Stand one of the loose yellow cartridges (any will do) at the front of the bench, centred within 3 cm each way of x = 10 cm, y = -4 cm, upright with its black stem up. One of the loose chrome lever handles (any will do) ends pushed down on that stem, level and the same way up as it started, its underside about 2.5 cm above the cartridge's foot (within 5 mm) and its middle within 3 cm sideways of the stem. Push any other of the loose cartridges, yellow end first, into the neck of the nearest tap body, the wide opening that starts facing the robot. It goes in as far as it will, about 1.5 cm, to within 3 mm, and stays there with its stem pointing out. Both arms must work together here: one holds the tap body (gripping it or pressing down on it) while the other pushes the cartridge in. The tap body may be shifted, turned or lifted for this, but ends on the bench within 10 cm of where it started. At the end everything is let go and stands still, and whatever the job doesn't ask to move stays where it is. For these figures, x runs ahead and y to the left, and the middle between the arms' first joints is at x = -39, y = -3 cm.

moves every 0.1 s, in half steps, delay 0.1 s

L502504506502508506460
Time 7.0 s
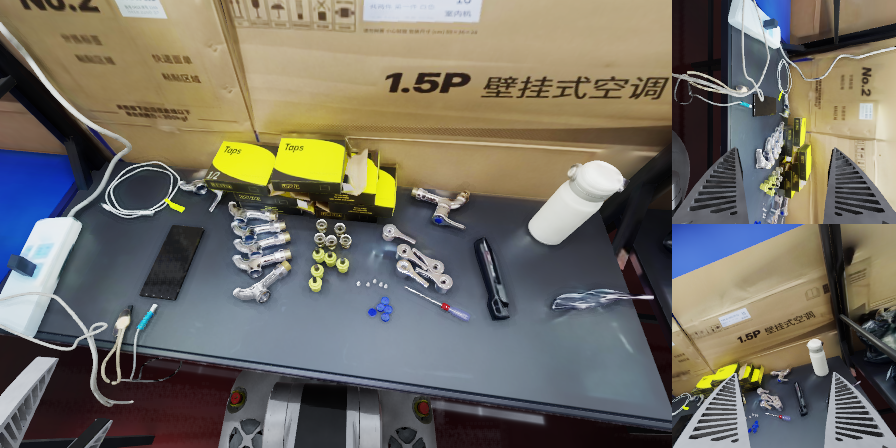C557 R572552252500535594594531489118e578584128 L429596258505538593503407538119e431559094

L508508512505516512460
L517510520509526516460e395514516
L521510524511532519462e383516523
L519514523511534522470
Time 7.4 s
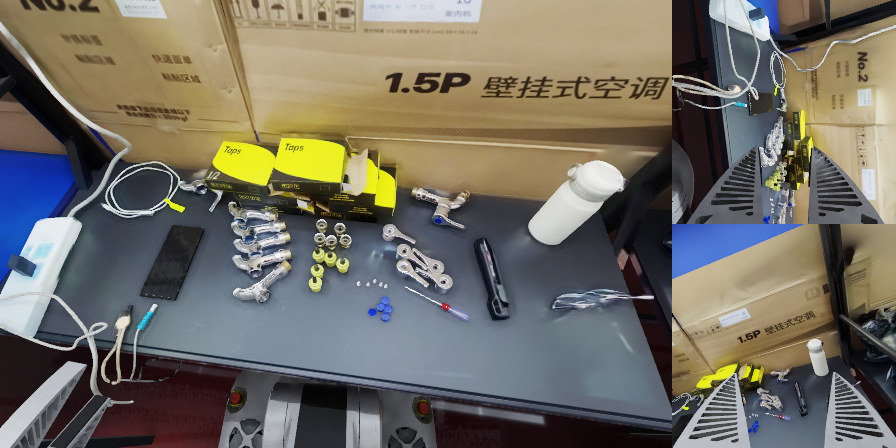C557 R572552252500535594594531489118e578584128 L430598261515534593518407531043e419561097

L524514525510534521494
L522514523510534521500
L521514524511534522500
L522514523511534522500
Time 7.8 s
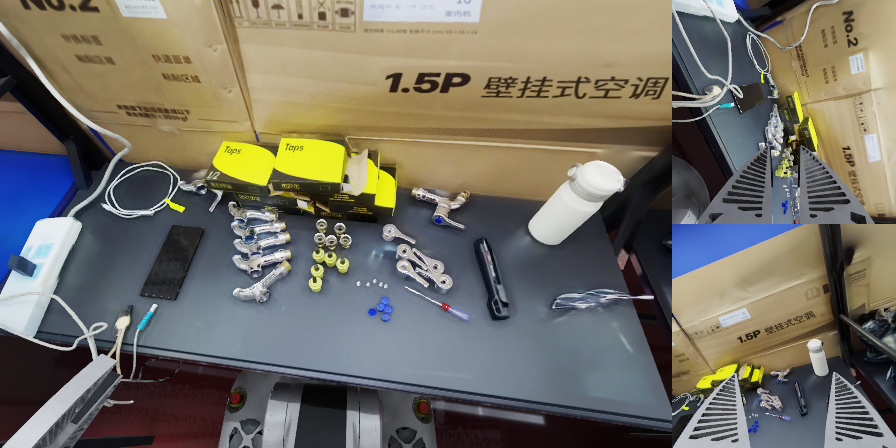C557 R572552252500535594594531489118e578584128 L433601265531531590538409518036e402564105

L519514523511534522500
L517516523511534522500
L515516524511534522500
L515516524510534523500
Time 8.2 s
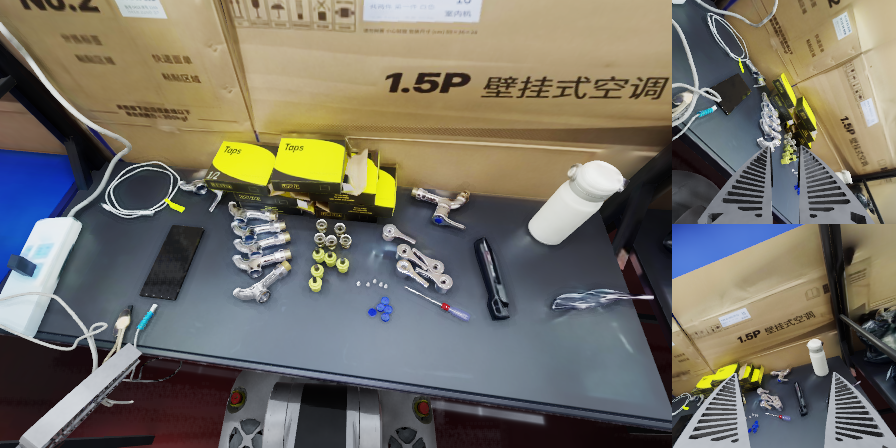C557 R572552252500535594594531489118e578584128 L436605269546530583553415501036e388565116

L515514524510532523500
L515514524511532522500
L514514522511534522500
L514516522510534523500
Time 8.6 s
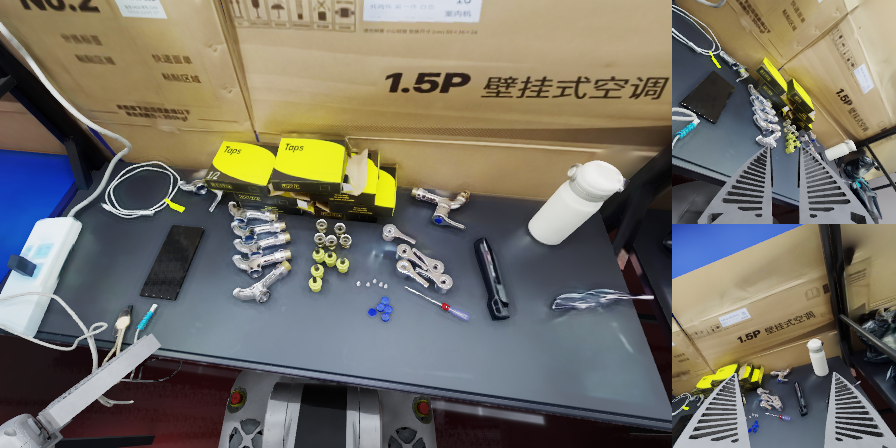C557 R572552252500535594594531489118e578584128 L439608274559533574564425482036e377564130

L515514524510532523500
L515514524511532522500
L512514524511532522500
L511512525511532522500
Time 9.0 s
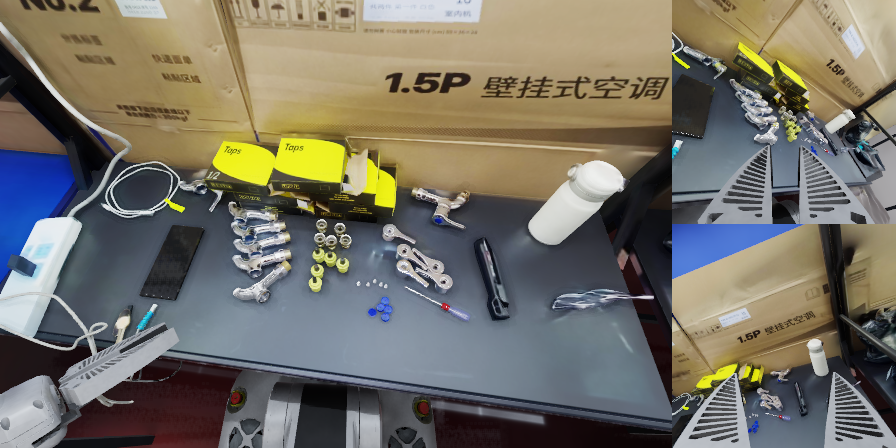C557 R572552252500535594594531489118e578584128 L442612277569538561568437462036e368560145

L509510526511532522500
L506508529512532524500
L506506532512532524500
L506504532514532522500
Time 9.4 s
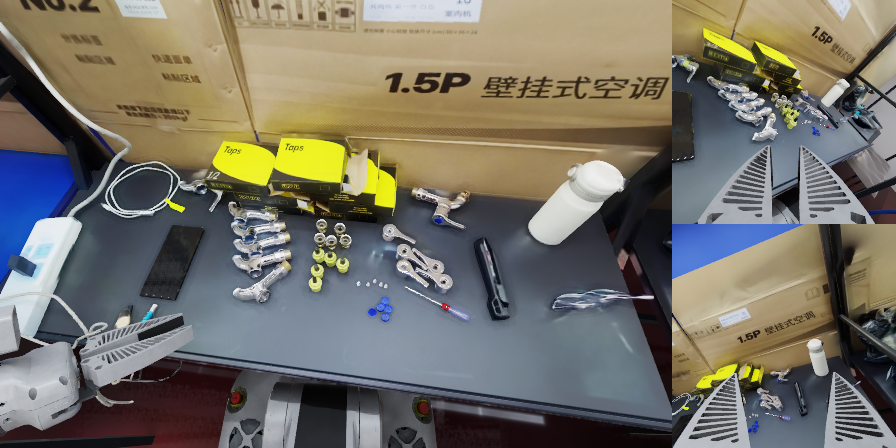C557 R572552252500535594594531489118e578584128 L445616280576546547565451443036e363553162

L504502533514530522500
L504502536514530522500
L504498539514532522500
L502492543517532523500
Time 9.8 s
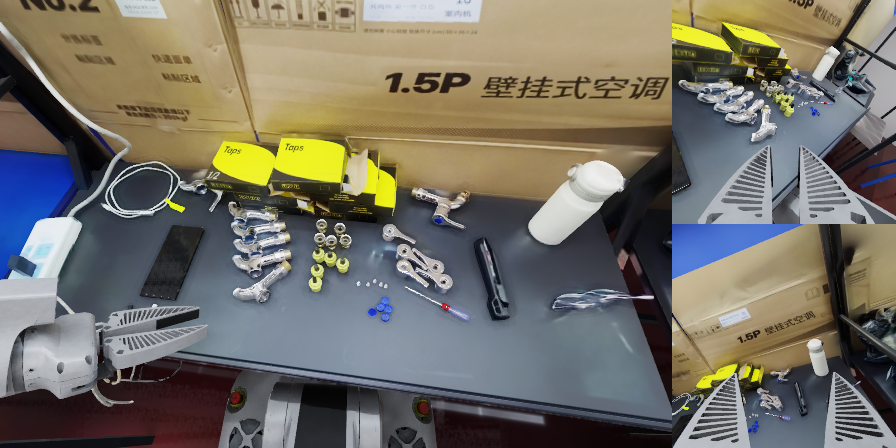C557 R572552252500535594594531489118e578584128 L447621283577555532556464426036e363547179

L503486547518530521500
L508488543517530520500
L509488542516530518500
L511490541516530518500
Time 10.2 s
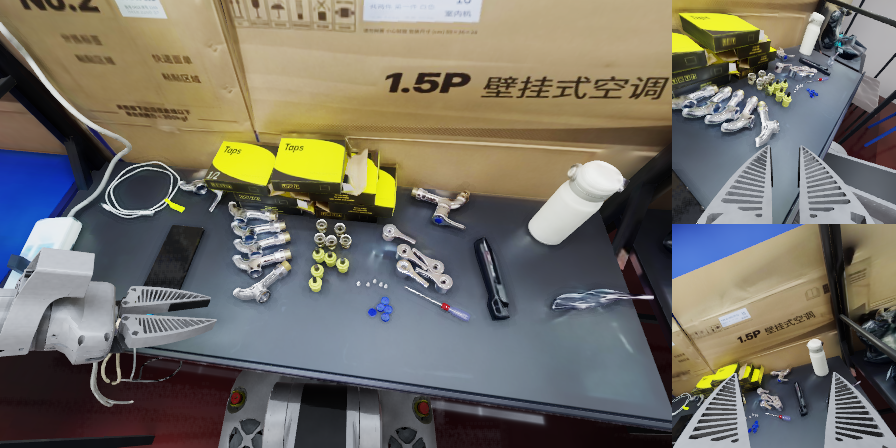C557 R572552252500535594594531489118e578584128 L448624288574564520542478412036e366545193

L514492541514530520500
L517494538514532520500
L516490537516530518500
L511488528511518509500
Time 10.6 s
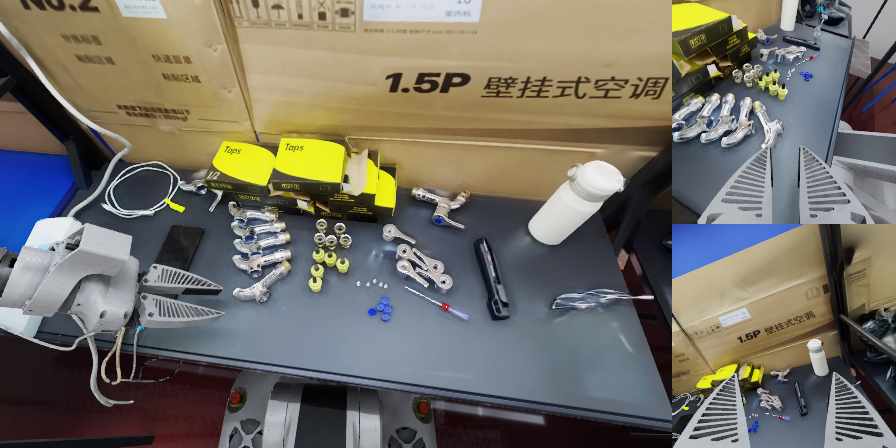C557 R572552252500535594594531489118e578584128 L450625294567574510524491403036e370544205

L510492521508516509500e513474536
L506504516506518510500e514470541
L502490527509516511500
L501490523508512509500
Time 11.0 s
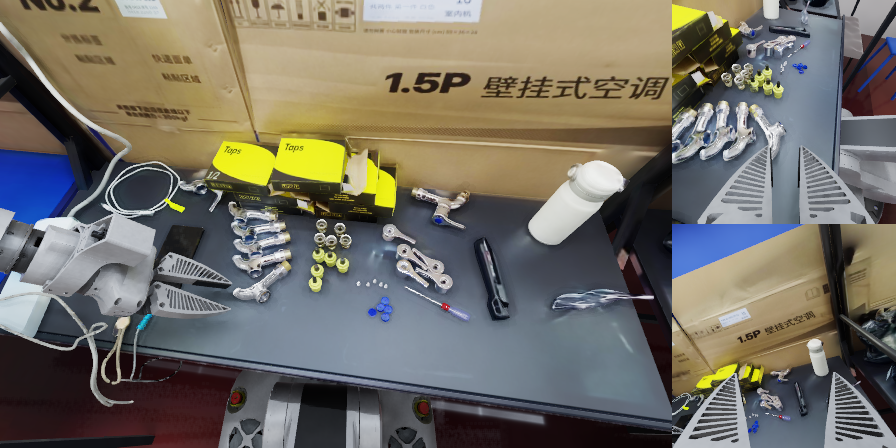C557 R572552252500535594594531489118e578584128 L451626297563578505514496401036e373541213

L505494512504508505500
L504500507504508505500e506476519
L504504507504510507500e508472522
L500492521508510506500
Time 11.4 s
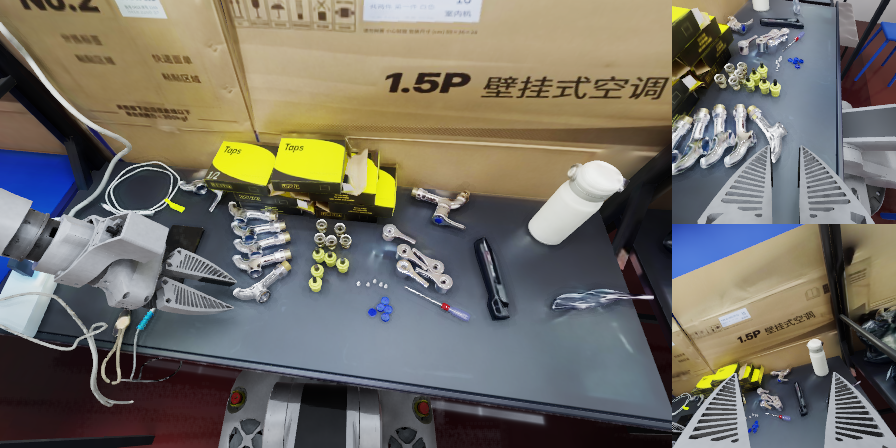C557 R572552252500535594594531489118e578584128 L453627297559580502507498400036e376539217

L500494518507508505500
L502500506503506503500
Le502486509
Le501488504
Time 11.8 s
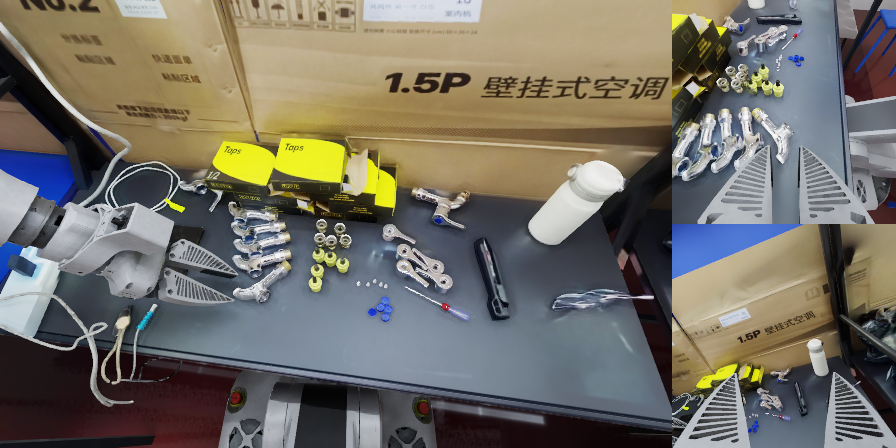C557 R572552252500535594594531489118e578584128 L453628298558582502503500400036e377537219

L497492508
L497496505
L497504497
hold
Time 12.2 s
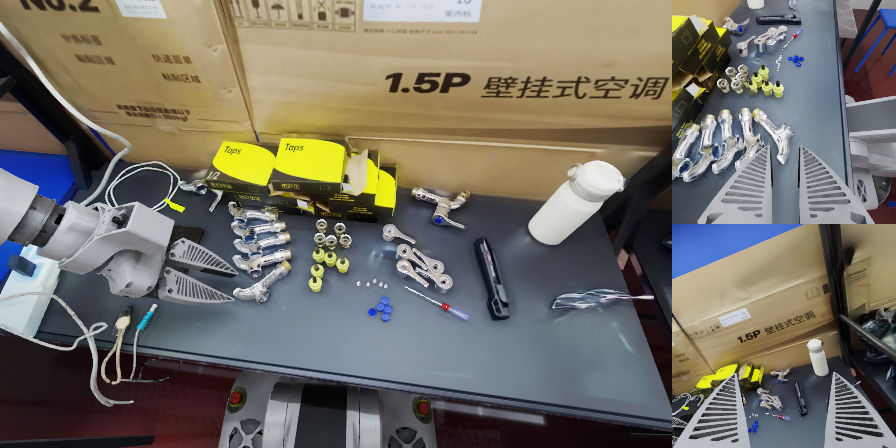C557 R572552252500535594594531489118e578584128 L453626299558582503503501400036e377536219

hold
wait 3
R500500503e500500503
R499500508501500502500e500504506
R500500518503498503500e498506513
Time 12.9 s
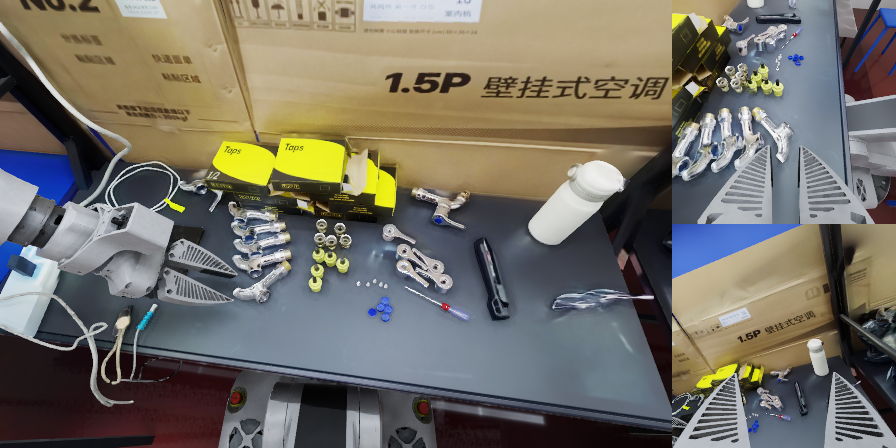C557 R572553252499535594594531489118e578585129 L453627299557582503503501400036e377536219

R501496528505496506500e498510520
R500498540506496508500e496512527
R496502548506496508500e496516532
R494504555506494508500e497516537
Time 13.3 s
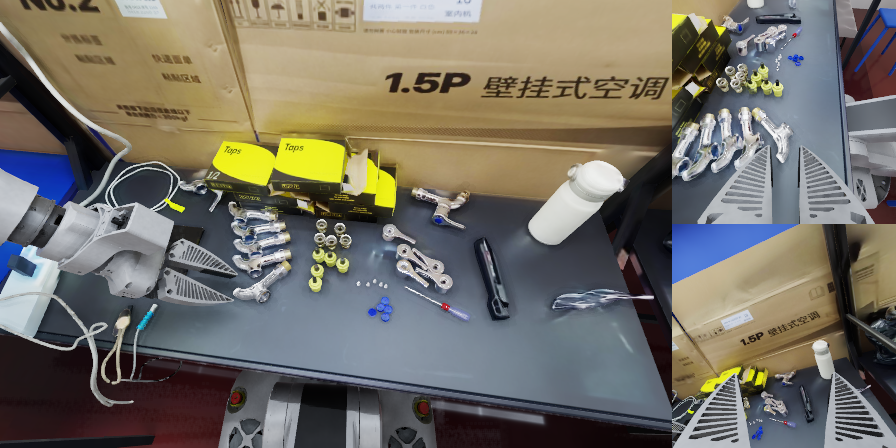C557 R571554260495532595593535493118e577587133 L453627299557582503503501400036e377536219

R489508562505494509500e497516539
R483514570505492509500e495516544
R474520575505492506500e491518545
R467530578504490505500e486518546
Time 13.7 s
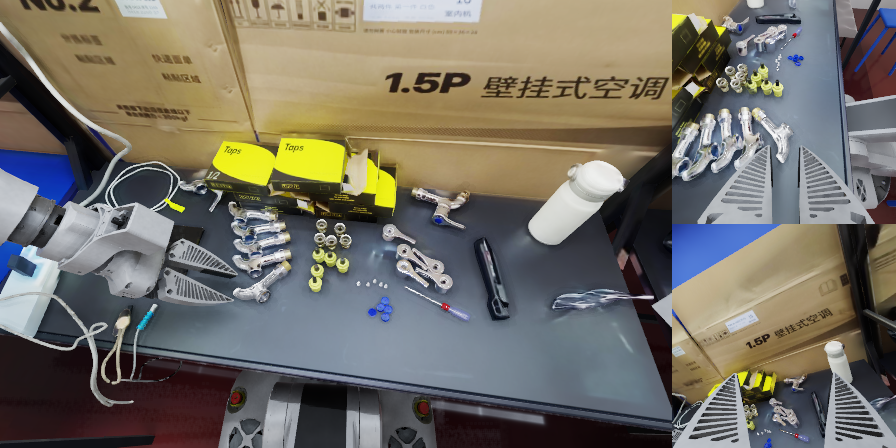C557 R567558273488529595592540499118e575590141 L453627299557582503503501400036e377536219

R457536579503488503500e488516547
R447544580501488502500e488514547
R436552579499486498500e488512544
R425560575498484494500e488510544
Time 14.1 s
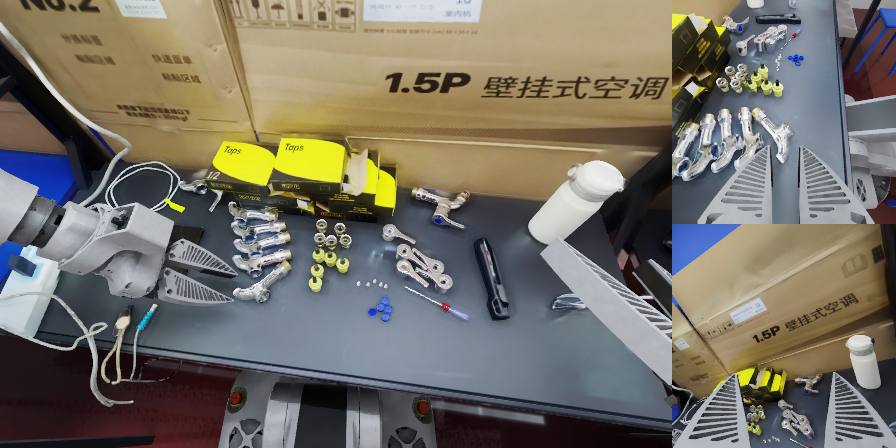C557 R556569289479530593591541507118e572594149 L453627299558582503503501400036e377536219

R415564570498484491500e488510542
R404570561498482488500e486510536
R399574552498480486500e486508533
R397578543499478483500e488506532
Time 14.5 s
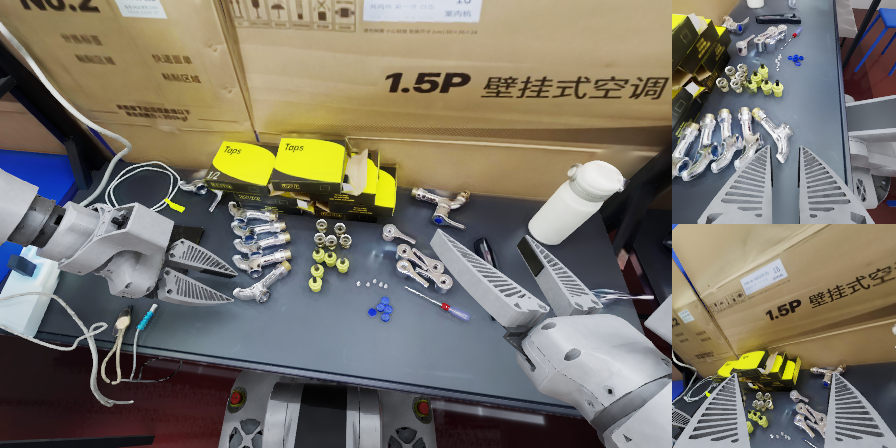C557 R536585300470535589592534518118e569596156 L453627299558582503503501400036e377536219

R398578532499478480500e491504529
R399580520499478480500e492504525
R401578511500478479500e494502524
R408576503500478479500e494502521
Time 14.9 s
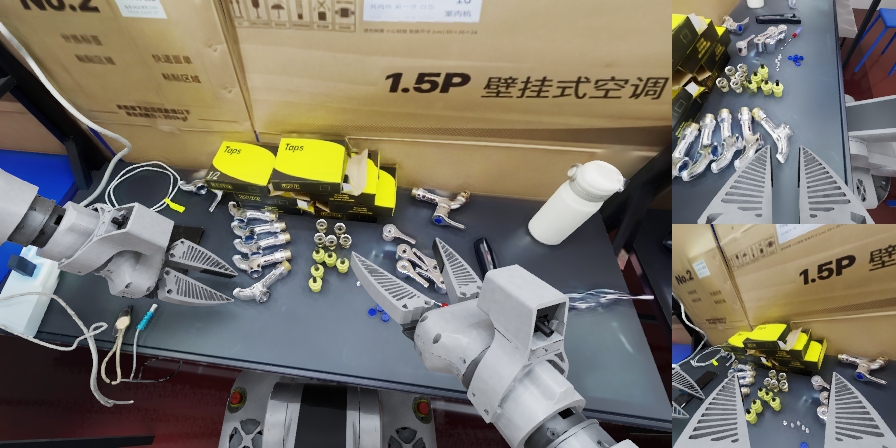C557 R514603304461541583592520533118e567597161 L453627299558582503503501400036e377536219

R415572496500478479500e497500521
R427566491500480479500e497500518
R438558489502482480500e499500514
R448550489501484483500e500500513
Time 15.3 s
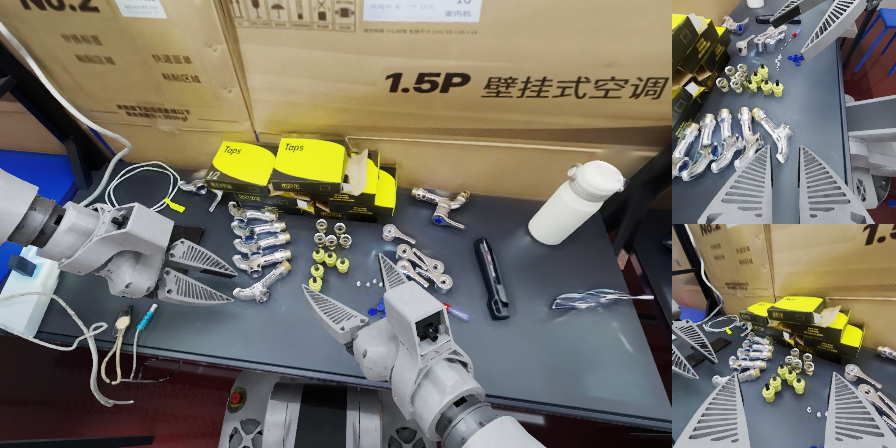C557 R498618301456548576588507547118e566597163 L453627299558582503503501400036e377536219

R460540490501488486500e501500510
R474528494502490490500e501500507
R485514497500494494500e501500504
R494506500e501500502
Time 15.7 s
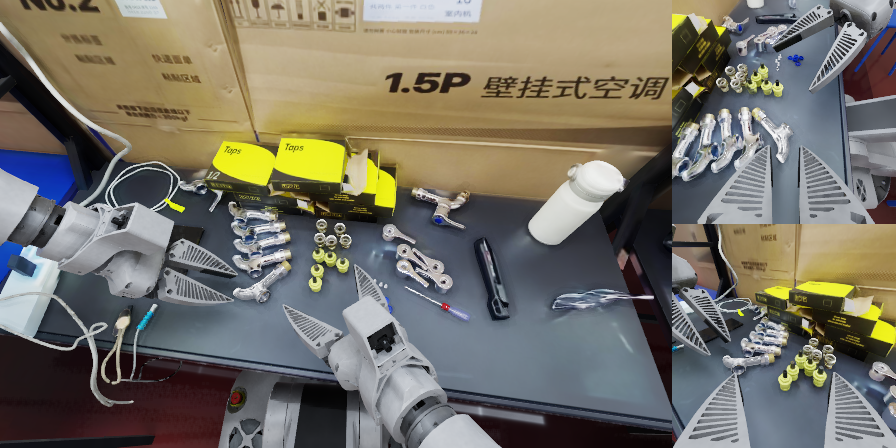C557 R491624299454550573585501553118e566597165 L453627299558582503503501400036e377536219

hold
hold
hold
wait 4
R500500503500498500460 L501504502
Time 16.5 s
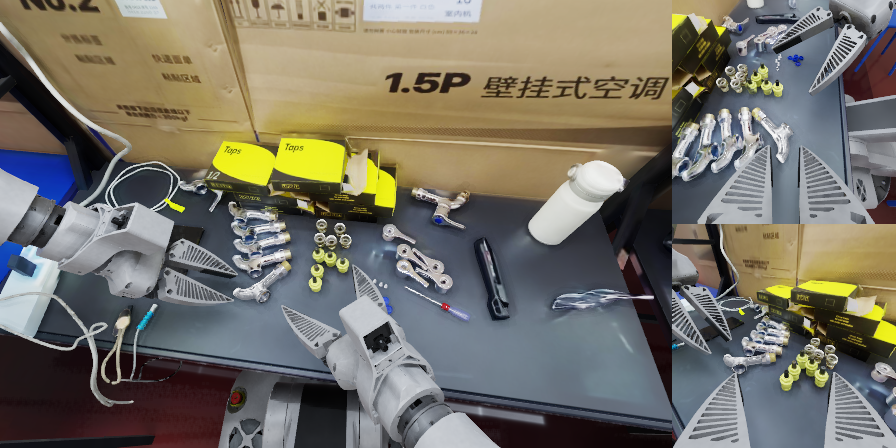C557 R491624300454551573585501553118e566597165 L453627299558582503503501400036e377536219

R500502503500498500460 L504508502
R500502506501498502460 L507516505500498500500
R497502505501496502460 L510522505498496501500
R498500504502498499460 L504520502e505488509
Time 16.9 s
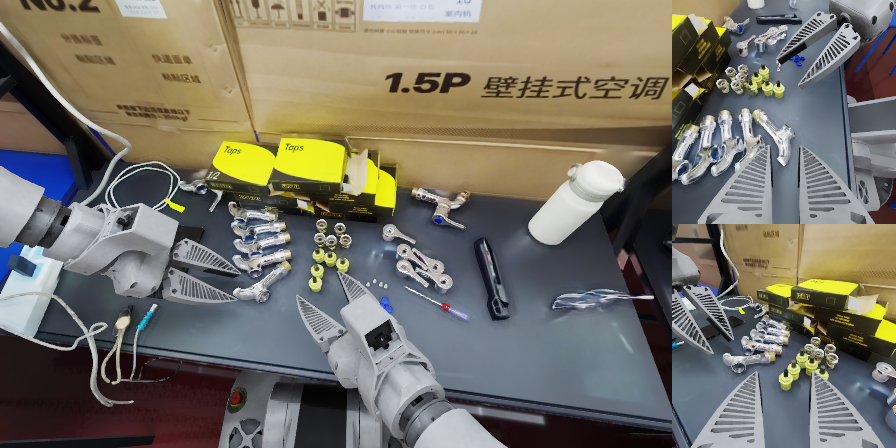C557 R491626300453551572584501554043e567597166 L455628300558582503504501400036e378536220

R498498507502498499483 L504518502e503484510
R499500508 L505504515
R501500507 L506506510
R498502510501498502500 L505512503
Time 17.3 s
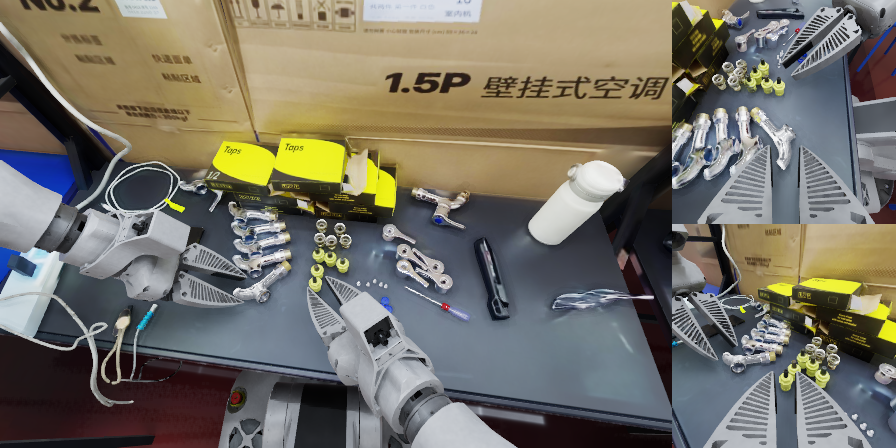C557 R491626301453551572584500555026e567596167 L456631300557582503504500400036e379535222

R495506512 L503512500
R495508512 L503514500e501492504
R493506511 L502514499e502488506
R497500508 L499498508
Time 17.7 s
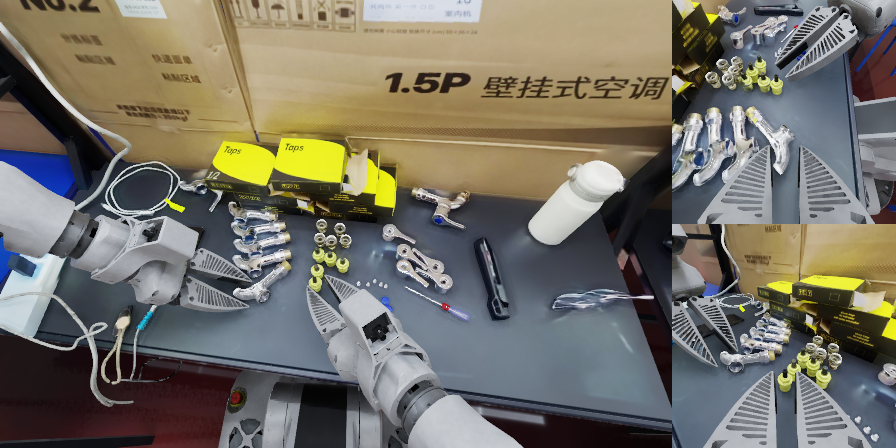C557 R490628302452551571583501555026e567596168 L457634299557582502504500400036e379535223

R497500508 L497498508
R495500507 L497504503
R494502508 L497506503
R494502508 L498506501
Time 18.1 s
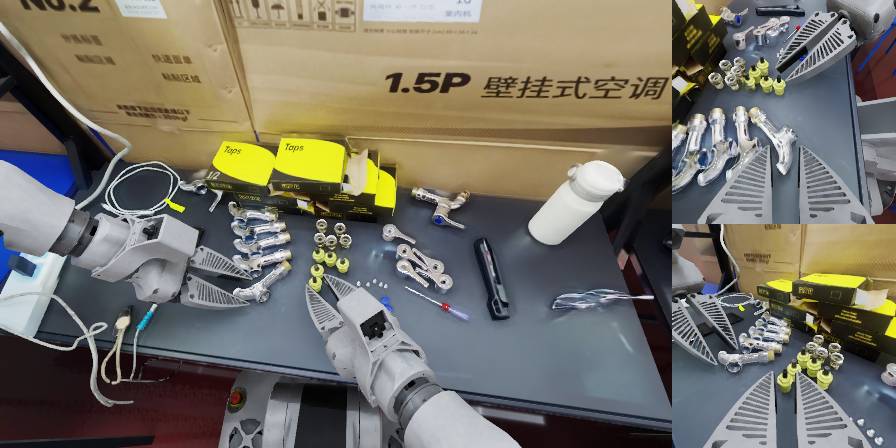C557 R490630303452551572583501555026e567596169 L457634300557582503504501400036e380534223

R494500508 L497506500
R495500507 L499506498e500488503
R495500507 L497508500e501488504
R495500507 L495496510
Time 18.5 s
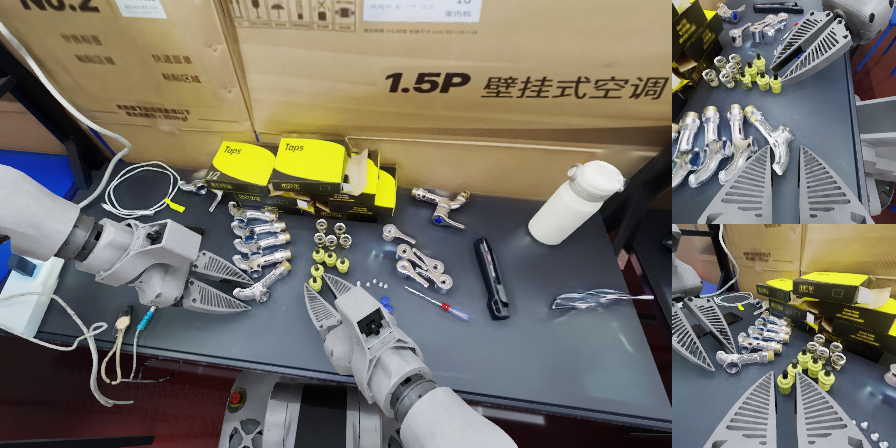C557 R489631304452551572583501555026e566597169 L457636299557582502504500400036e380534224

R497498505 L498498507
R497496505
R497498505 L498502501
R497498505 L497504503
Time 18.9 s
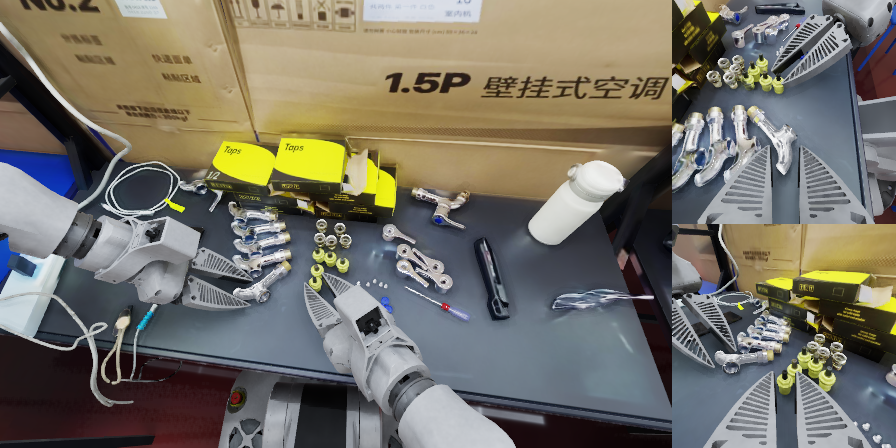C557 R489631305452551572583501555026e566597170 L457635300557582503504500400036e380533224

R497498505 L498504501
R495498504
R495498504 L499502498e500488503
R495500507 L499504498e500486503
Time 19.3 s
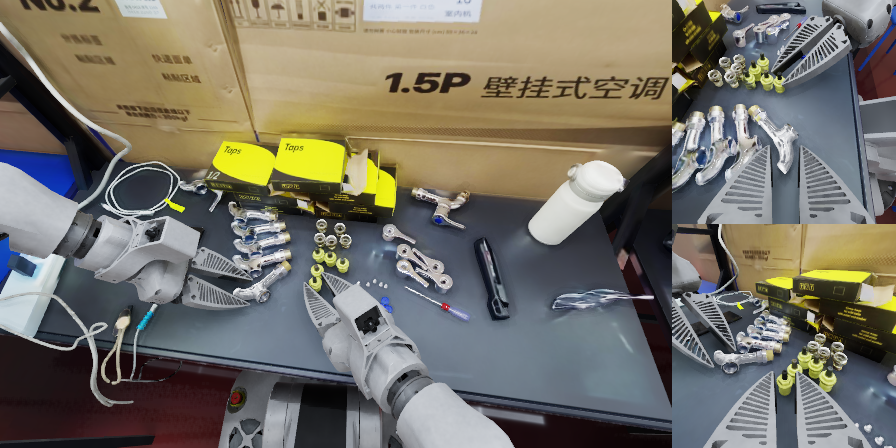C557 R488632305452551572583501555026e565597170 L457637299557582502505499400036e380533224

R495500507 L498494510
R497498505
R495498504 L499504498
R495496504 L499504496
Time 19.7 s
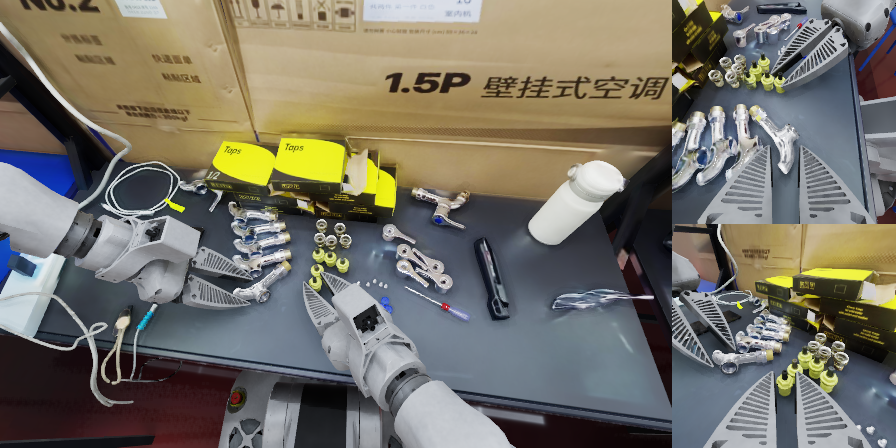C557 R488633306452551572583501555026e565597170 L457636301557582503505501400036e380532225

R497496503 L500504497
R498496504
R500496503
R498496501
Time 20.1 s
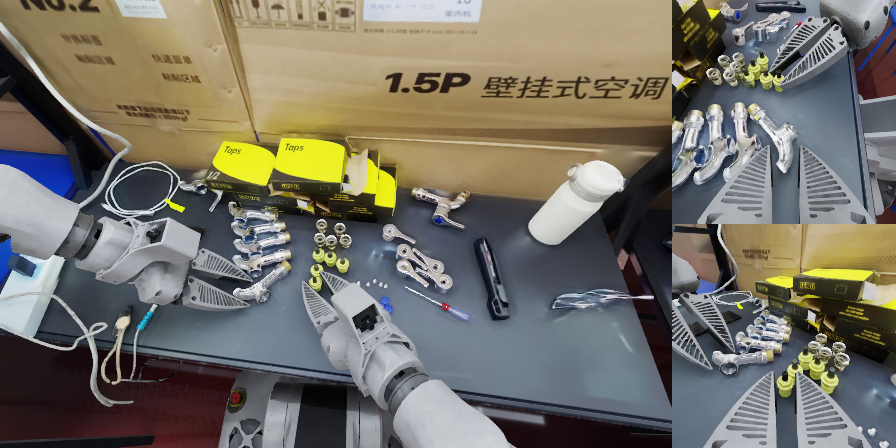C557 R488633306452551572583501555026e565597170 L457636300557582503505500400036e380532225

hold
R500498500500500500474 L500500500500500500464
R500498500500500500474 L500500500500500500464
R500498500500500500484 L500500500500500500482
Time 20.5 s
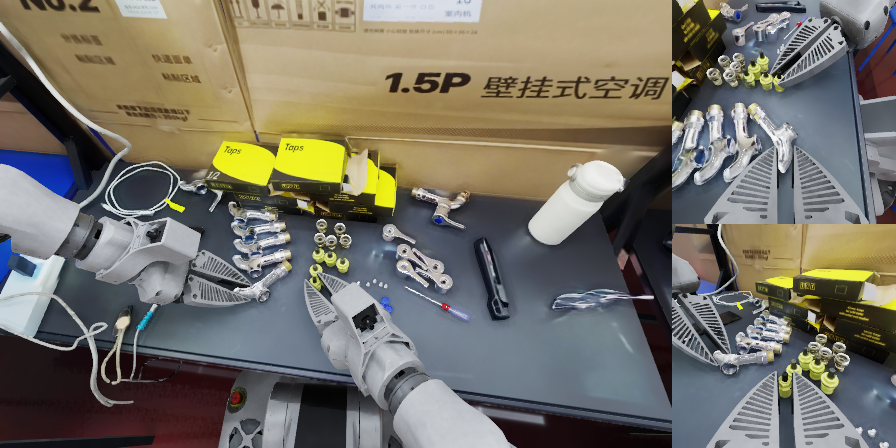C557 R488632306452550572583501555017e565597171 L457636300557582503505500400019e380532225

R500498500500500500484 L500500500500500500482
R500500500500500500484 L500500500500500500482
R500500500
hold
R500486500 L500492500
R500470500 L500482500
R501448502 L499470498499498498490
R500436500 L500462497
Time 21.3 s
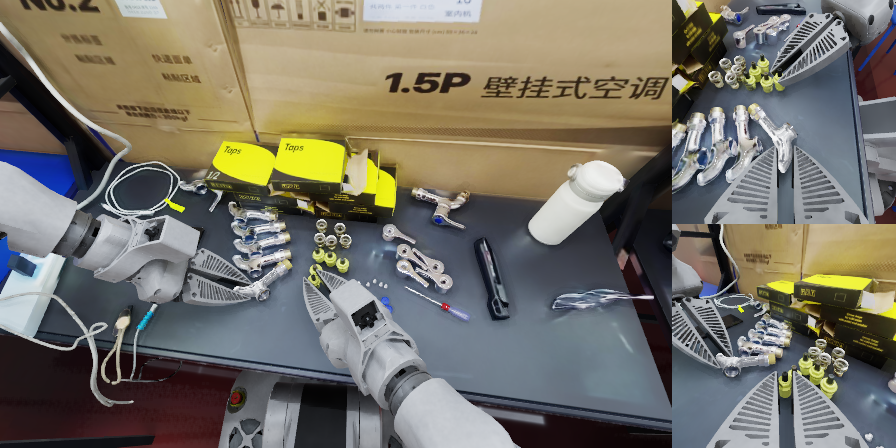C557 R488627306452551572583500556017e565597172 L457633300558582503505500400019e379531224

R499444498500498506490 L505466496498490491490
R495458497498498510490 L510472494494482484490
R494474492495500512490 L508486491492476481490
R490478488495498515490 L511492488490474479490
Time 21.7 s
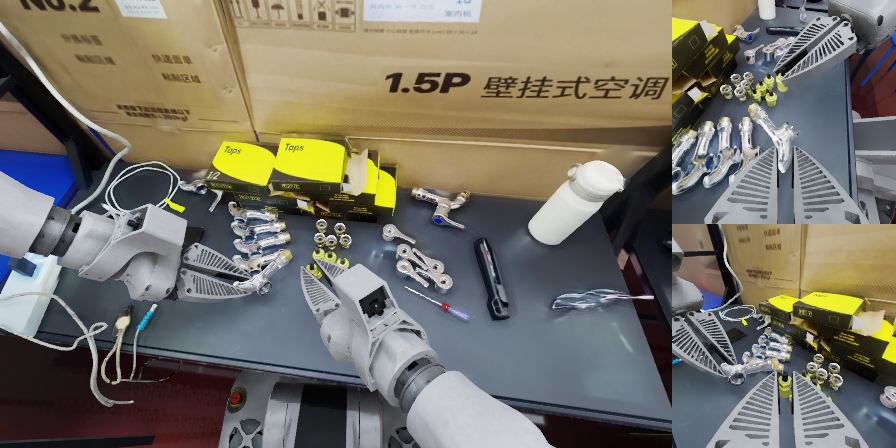C557 R487617306449548571583505556017e564596174 L460626300565575507515497401019e376530220

R490484485493498516490 L510494484489472478490
R493486485492498515490 L510496484487472479490
R491484487493498516490 L510496484487474479490
R491484487493498516490 L511496482489474478490
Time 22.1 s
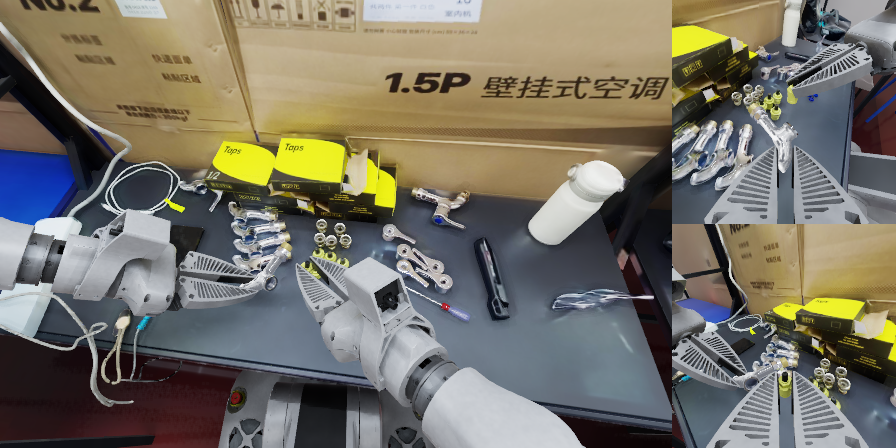C557 R486613304443546568581516557017e563597174 L464623298575565516533485407019e371531213

R491486487493500516490 L513494484490474477490
R492486488492500515490 L513494484490474477490
R491488484492498515490 L513492484489474478490
R493486485495498515490 L513492484489474478490
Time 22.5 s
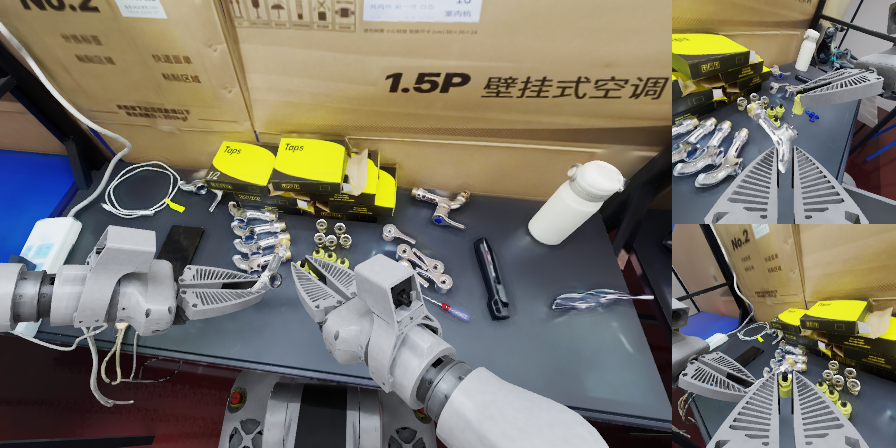C557 R484608303438542566578527556017e561597173 L467621296581552527546472416019e368533206

R493486485493498516490 L514492485492474478490
R492484488493498516490 L514492485492474478490
R492486488492500515490 L515490484490474477490
R494490487492500515490 L515492484489474478490
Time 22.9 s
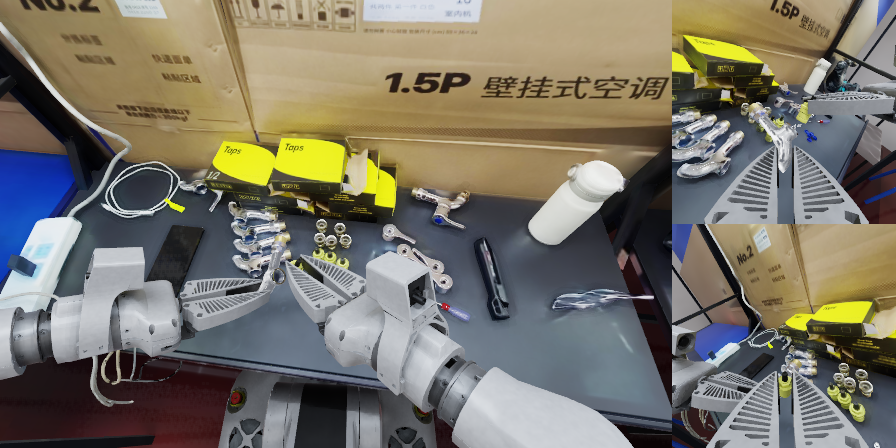C557 R483604301433537564574537556017e560598173 L471618294582541540556459428019e365533201

R494494490493500511490 L513498484491482484490
R495498491497498508490 L510498487495488488490
R498502494e510498497 L505500493498494494490
R503504497 L503502495
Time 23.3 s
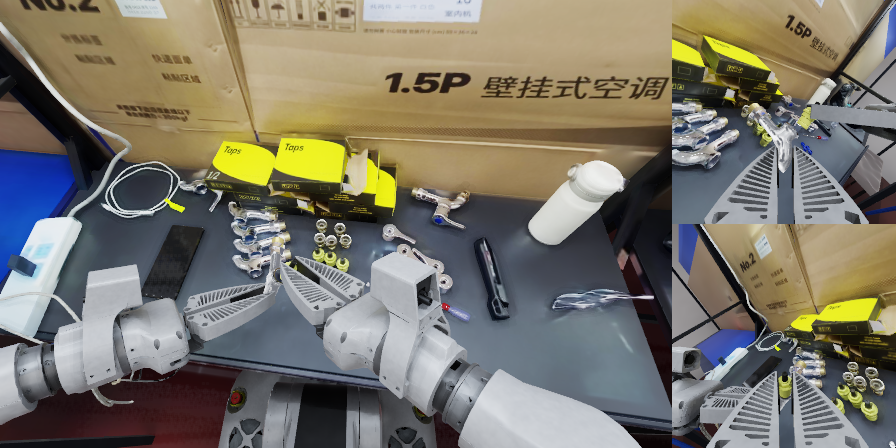C557 R482602299430534563571543556017e559598172 L473617293581535547558451435019e364534198

R504506499
R500506497
R499506498
R499506498
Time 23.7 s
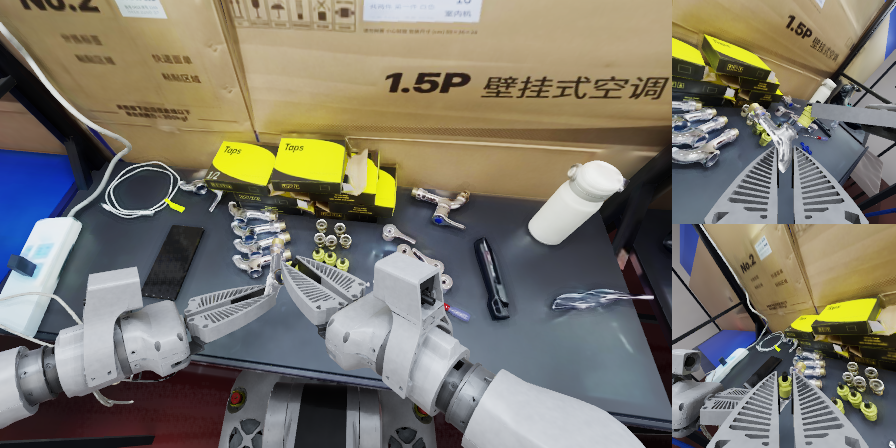C557 R482602299430534563571543556017e560598172 L473617292581535547558451436019e364534198

R499504498
hold
hold
R494508500
R490514501502500499490
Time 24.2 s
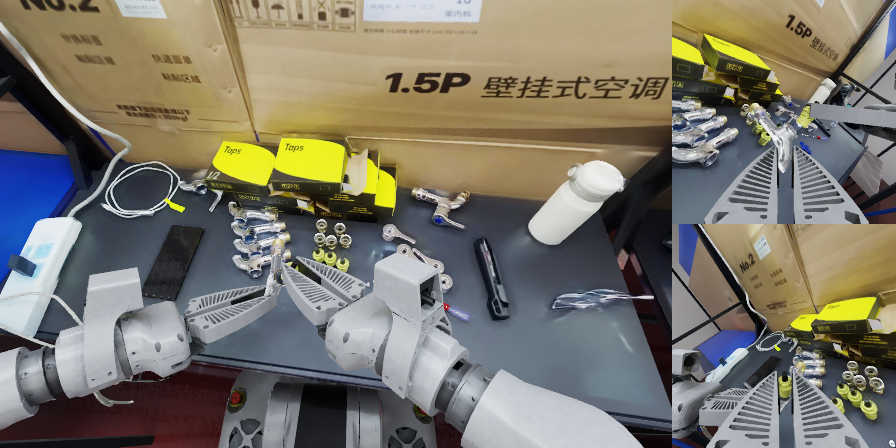C557 R481603299430534562571543556017e560598172 L473617292581535546558451436019e364534198

R491514502
R496508501
R497506503
R497506503
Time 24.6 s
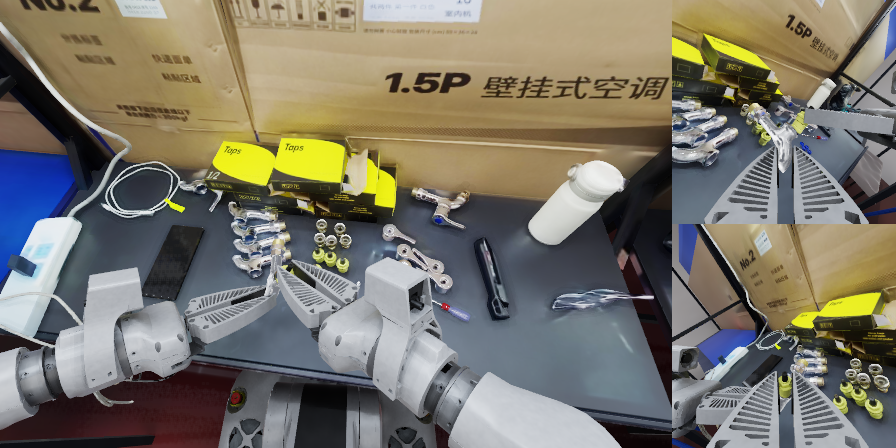C557 R480605299430535563571543556017e559598171 L473617292581535546558451436019e364534198

R497504503
R496502501
R493500501
R490500503
